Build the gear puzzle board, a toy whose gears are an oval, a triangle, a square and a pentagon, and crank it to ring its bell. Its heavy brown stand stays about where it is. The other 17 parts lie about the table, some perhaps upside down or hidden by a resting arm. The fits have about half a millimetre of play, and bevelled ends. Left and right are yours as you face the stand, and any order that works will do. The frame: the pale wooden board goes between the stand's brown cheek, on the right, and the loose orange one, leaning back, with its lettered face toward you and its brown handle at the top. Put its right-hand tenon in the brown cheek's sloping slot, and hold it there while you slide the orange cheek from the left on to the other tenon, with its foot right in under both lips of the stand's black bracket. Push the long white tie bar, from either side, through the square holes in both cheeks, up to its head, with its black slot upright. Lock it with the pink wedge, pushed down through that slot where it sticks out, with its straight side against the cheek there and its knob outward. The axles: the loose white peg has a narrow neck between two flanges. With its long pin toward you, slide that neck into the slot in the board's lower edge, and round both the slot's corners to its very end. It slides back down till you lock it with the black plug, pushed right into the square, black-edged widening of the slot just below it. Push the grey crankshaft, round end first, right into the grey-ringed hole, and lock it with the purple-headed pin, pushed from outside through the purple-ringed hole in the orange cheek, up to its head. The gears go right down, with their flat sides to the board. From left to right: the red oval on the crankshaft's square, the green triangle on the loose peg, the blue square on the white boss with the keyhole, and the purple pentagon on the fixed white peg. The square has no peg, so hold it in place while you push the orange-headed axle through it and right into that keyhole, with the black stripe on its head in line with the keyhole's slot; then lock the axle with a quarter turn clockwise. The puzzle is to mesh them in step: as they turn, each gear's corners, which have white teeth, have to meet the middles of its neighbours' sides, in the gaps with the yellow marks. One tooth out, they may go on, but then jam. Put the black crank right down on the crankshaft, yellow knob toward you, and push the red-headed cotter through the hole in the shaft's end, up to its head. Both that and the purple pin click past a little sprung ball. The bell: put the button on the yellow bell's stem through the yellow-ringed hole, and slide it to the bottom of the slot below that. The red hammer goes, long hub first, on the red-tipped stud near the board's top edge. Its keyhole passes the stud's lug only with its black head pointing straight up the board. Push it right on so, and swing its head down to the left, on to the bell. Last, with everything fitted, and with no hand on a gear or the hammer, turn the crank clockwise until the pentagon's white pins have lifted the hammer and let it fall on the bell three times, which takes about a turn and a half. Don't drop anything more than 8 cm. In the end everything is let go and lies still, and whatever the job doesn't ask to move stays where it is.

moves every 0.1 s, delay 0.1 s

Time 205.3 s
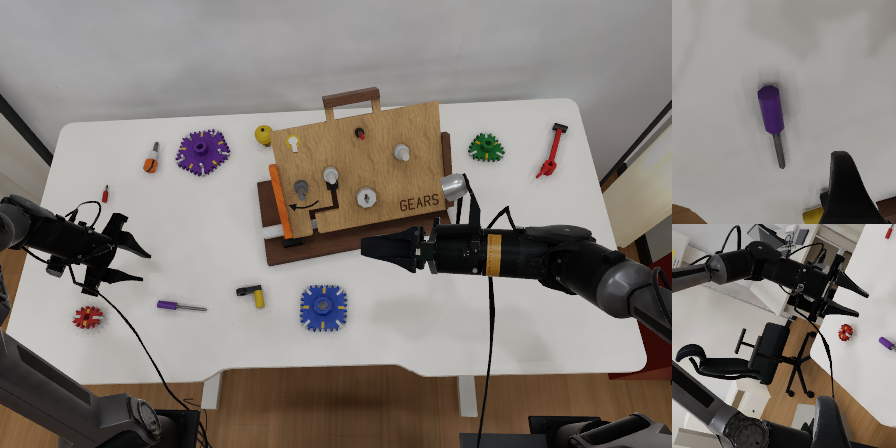C565 R502638304403519515524589539039 L399698316542591498521492597037

L499513482495497495500
L500511484496497495500
L501510485496497495500
L501510485496497495500
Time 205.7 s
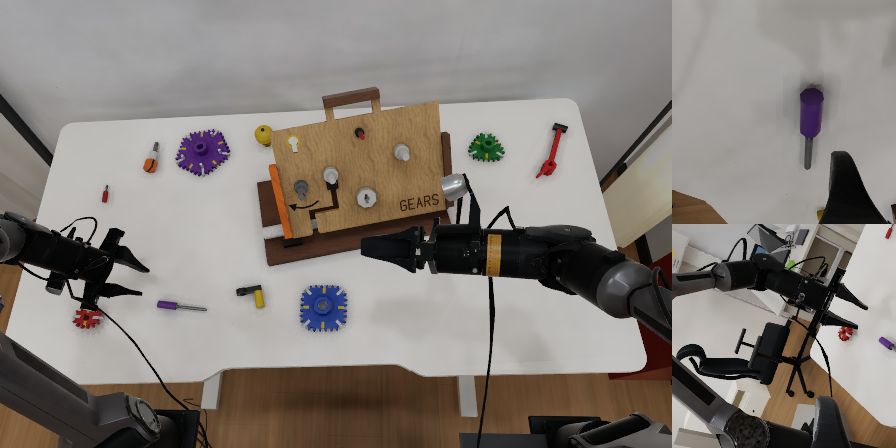C565 R502638304403519515524589539039 L398701311545589496517495598037

L501509486496497496500
L501508487496498496500
L501508487496498496500
L501508487496498496500
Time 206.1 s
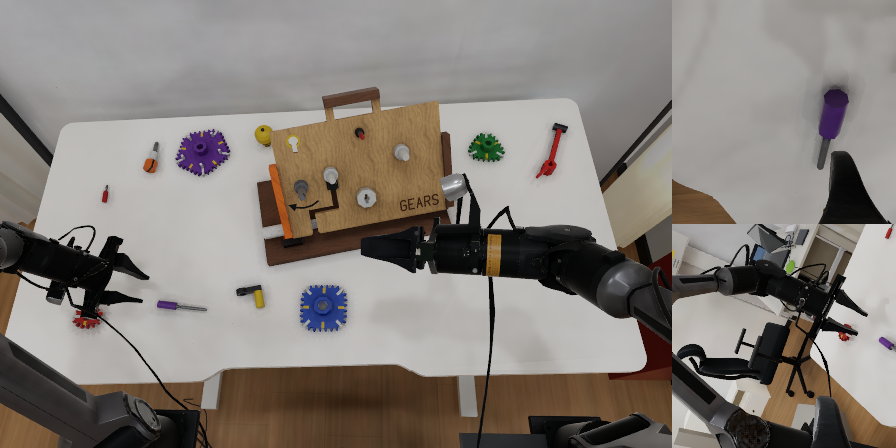C565 R502638304403519515524589539039 L398703309548588496514498599037

L502507488497498496500
L502506491498499496500
L502505493498500497500
L502504494498500498500
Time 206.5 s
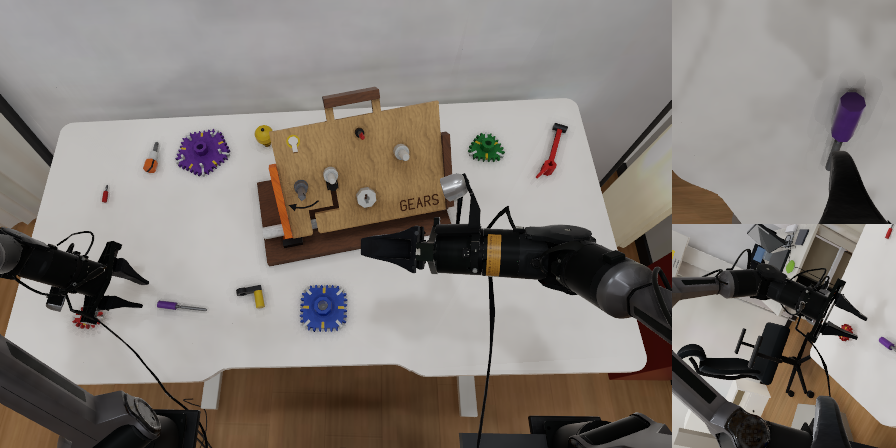C565 R502638304403519515524589539039 L398703307549587495512499599037

L502504495
L501504495
L501503495
L501502496
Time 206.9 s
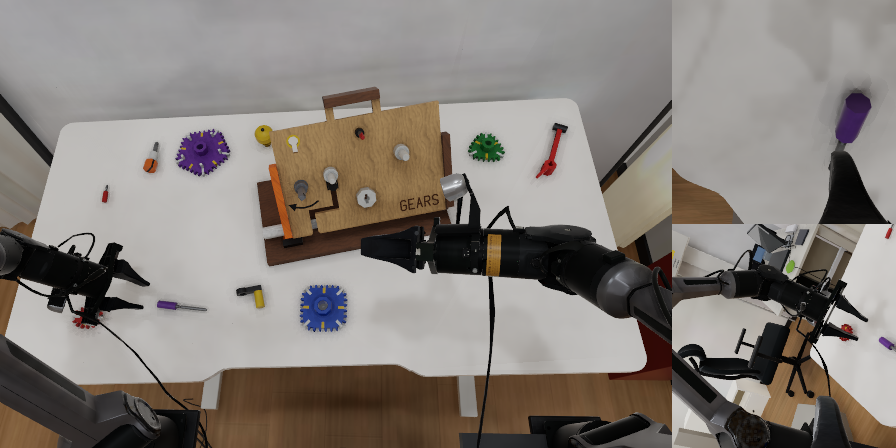C565 R502638304403519515524589539039 L398704306550586494512500599037

L501501498
hold
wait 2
L506509500
L510517500
